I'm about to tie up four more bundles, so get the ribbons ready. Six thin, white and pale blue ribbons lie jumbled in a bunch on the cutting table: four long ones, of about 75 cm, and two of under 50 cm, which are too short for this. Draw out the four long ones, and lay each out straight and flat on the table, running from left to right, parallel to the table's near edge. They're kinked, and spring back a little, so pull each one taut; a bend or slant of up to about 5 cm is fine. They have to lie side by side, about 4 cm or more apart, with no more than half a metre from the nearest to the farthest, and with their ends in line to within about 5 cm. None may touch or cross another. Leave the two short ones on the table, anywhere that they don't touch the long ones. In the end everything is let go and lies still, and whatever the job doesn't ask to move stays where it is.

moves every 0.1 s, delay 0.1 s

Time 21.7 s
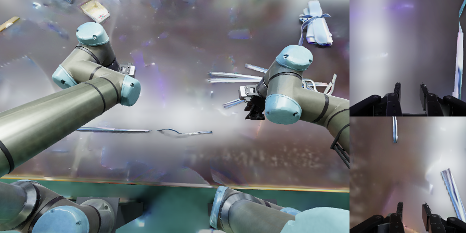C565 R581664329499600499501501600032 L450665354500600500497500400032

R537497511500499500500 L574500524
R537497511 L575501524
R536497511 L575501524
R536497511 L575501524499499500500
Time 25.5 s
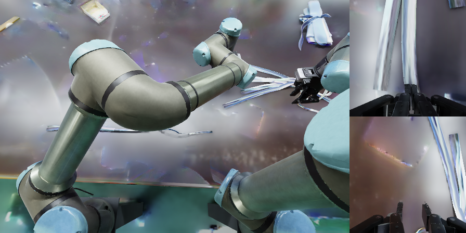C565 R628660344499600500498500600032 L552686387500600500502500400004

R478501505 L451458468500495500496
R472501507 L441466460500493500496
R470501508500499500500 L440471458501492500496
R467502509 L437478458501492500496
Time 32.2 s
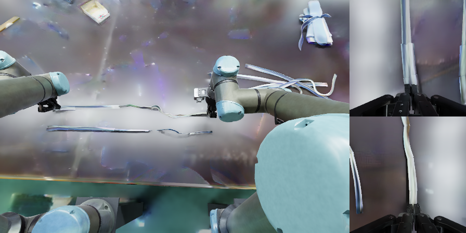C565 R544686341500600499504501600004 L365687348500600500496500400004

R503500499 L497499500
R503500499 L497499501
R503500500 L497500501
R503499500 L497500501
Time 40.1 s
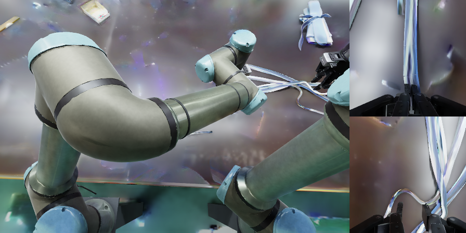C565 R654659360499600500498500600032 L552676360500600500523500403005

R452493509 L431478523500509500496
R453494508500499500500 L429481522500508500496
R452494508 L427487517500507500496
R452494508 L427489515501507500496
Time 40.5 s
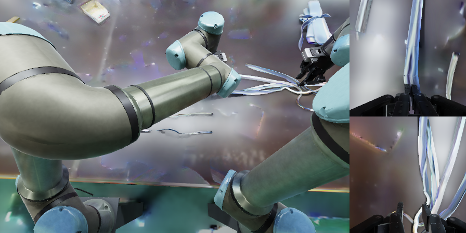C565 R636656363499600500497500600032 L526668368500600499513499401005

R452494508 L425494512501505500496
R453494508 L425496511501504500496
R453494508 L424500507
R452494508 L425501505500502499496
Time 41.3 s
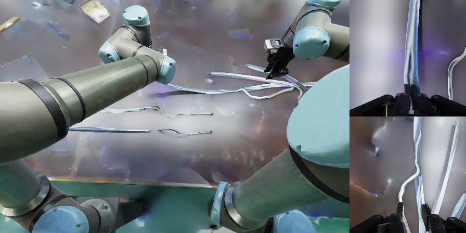C565 R601653370499600500496500600032 L471668374500600500505499400005

R453492509 L425508499
R453493509 L425508499
R453494509 L425509499501501500496
R453495509 L425509499
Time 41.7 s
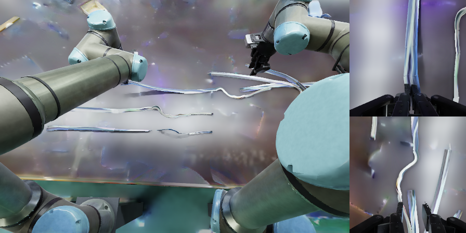C565 R584650373499600500496500600032 L443672374500600499504499400005

R453495508 L425509498
R453494508 L424509498
R453494508500499500500 L425510498
R453494509 L424510499500501500496
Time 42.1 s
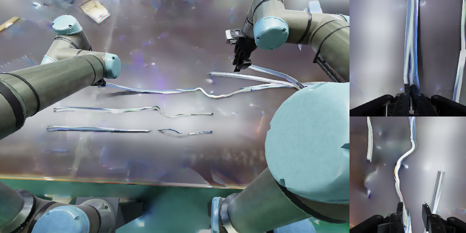C565 R567648376499600500496500600032 L415675373500600500503500400005

R453495509 L425510499
R453495509 L424510499
R457495508 L426510499500501500496
R460495507 L426510499
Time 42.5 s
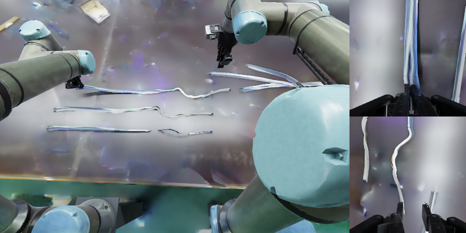C565 R550646380499600500495500600032 L388679372500600500502500400005

R472497505 L443508499
R480498504 L458506499
R492499502 L481502500
R496499500 L492501500
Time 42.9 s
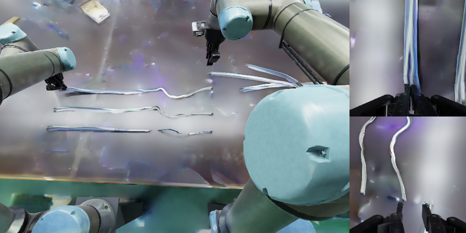C565 R540645382499600500495500600032 L368682372500600500502500400005

hold
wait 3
R503515498500498500500
R505529496500496500500
R508546494500495500500
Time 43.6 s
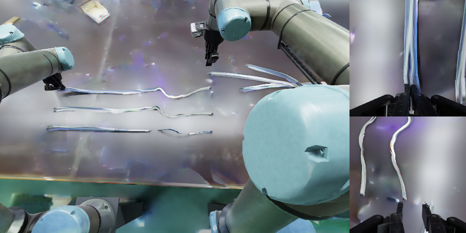C565 R540647381499600500494500600032 L367682372500600500502500400005

R508553493500495499500
R509558493500495499500
R509557493500494500500
R509555493500494500500
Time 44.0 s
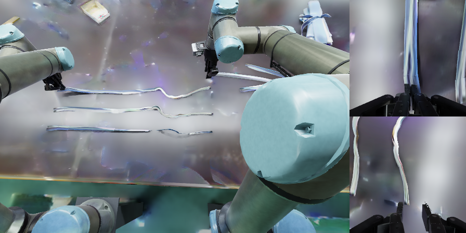C565 R542666379500600500487500599032 L367682372500600500502500400005

R508553493500494500500
R505544495500496500500
R504535497
R501522499
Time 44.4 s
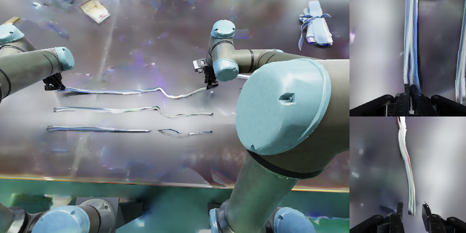C565 R545684377500600501481499598032 L367682372500600500502500400005

R501515499
R500506500
R500503500
hold
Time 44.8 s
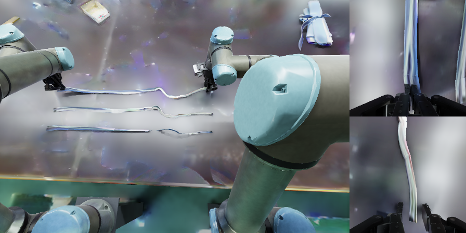C565 R545688376500600500481500598032 L367682372500600500502500400005

hold
R500501500500500500468
R500501500500500500468
R500501500500500500469
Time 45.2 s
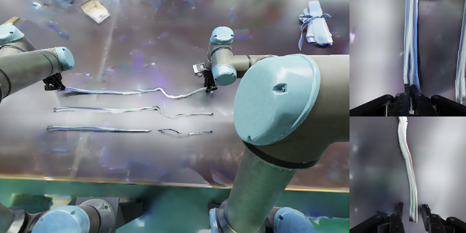C565 R545689376500600500481500598024 L367682372500600500502500400005

R500501500500500500484
R499495490500505500500 L500504500500502500496
R498488480500510500500 L500509500500504500495
R497490469500517500500 L500513500500505500496
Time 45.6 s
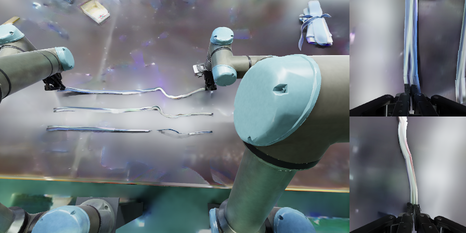C565 R545688375500600500484500599005 L367683372500600500500500400005

R497496466500521500496 L501514499500504500496
R498501477500515500496 L501509499
R499499491500506500496 L501505499
L500502499
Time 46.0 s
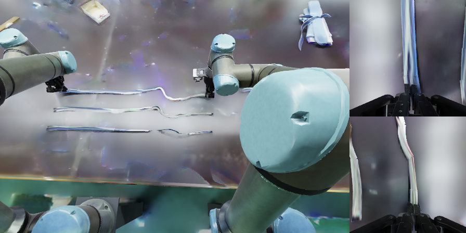C565 R544687365500600500504500600005 L367686372500600500496500400005

L500502499
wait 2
R500500500 L499501500
R501500500 L498500500
R503500500 L497500500
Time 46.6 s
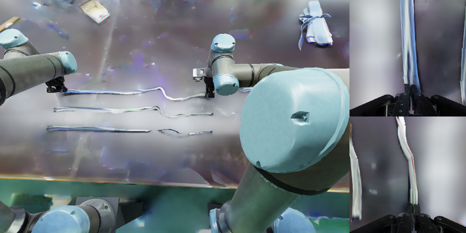C565 R544686365500600500504500600005 L367687372500600500496500400005

R503500500 L496499500
R504500499 L496500500
R503500499 L497500500
R504500499 L497500501
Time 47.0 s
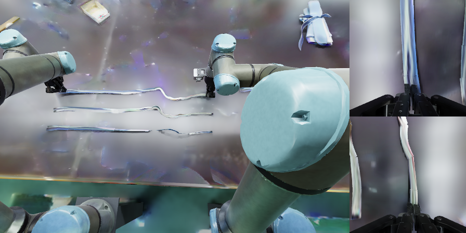C565 R545686365500600500504500600005 L366687372500600500496500400005

R503500500 L497499501
R503500500 L497499501
R503500500 L497499500
R503500499 L497500500
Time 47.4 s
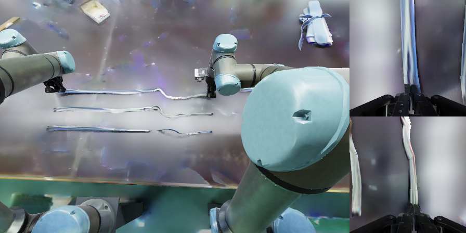C565 R546686365500600500504500600005 L365687372500600500496500400005

R503500499 L496500500
R503499499 L497500500
R504499500 L497499501
R504500499 L497499500
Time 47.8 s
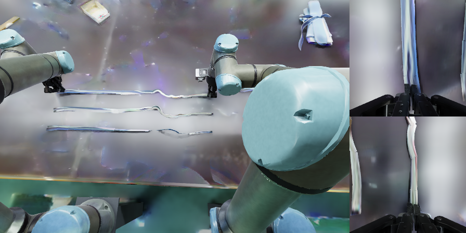C565 R547686365500600500504500600005 L364687372500600500496500400005

R503500499 L496499501
R503500499 L496500500
R500500500 L500500500
L500500500
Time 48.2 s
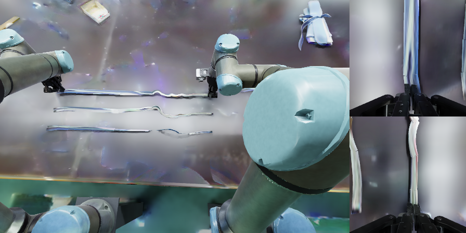C565 R547686365499600500504500600005 L364687372501600500496500400005

R499500500 L501500500
L500498501
R498502500 L502502501
R497504500 L503505500
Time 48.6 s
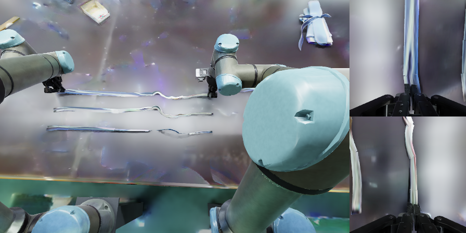C565 R547686365500600500504500600005 L364687372500600500496500400005

R497504500 L503505500
R499502500 L501502500
hold
hold
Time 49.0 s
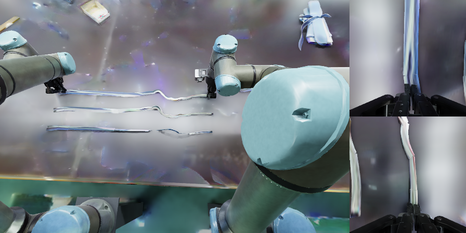C565 R546687365500600500504500600005 L365688372500600500496500400005

hold
R500501500500500500528 L499500500500500500528
R500500500500500500528 L500500500500500500528
R500500500500500500528 L500500500500500500528
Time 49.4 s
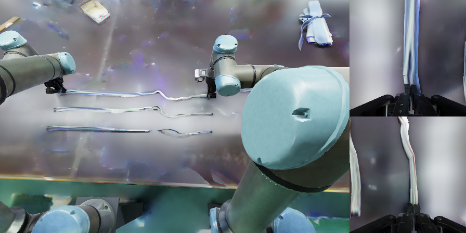C565 R546687365500600500504500600010 L365688372500600500496500400010

R500500500500500500516 L500499500500500500517
R501489500 L504481502500500500505
R502478500 L509462505
R509463501 L526445509
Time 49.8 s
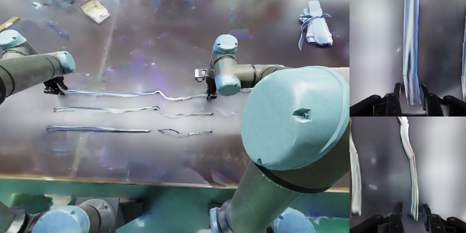C565 R546686365500600500504500600032 L366685372500600500496500400032

R514457501 L540443511
R522460501 L559457512
R525468501 L568472512
R530479502500499500500 L575489510
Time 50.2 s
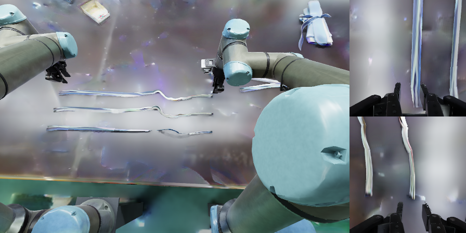C565 R552672365500600500504500600032 L382668376500600500496500400032

R532483502 L576495509
R535489502 L577499509
R536491502500499500500 L577499509
R536494502 L576499509
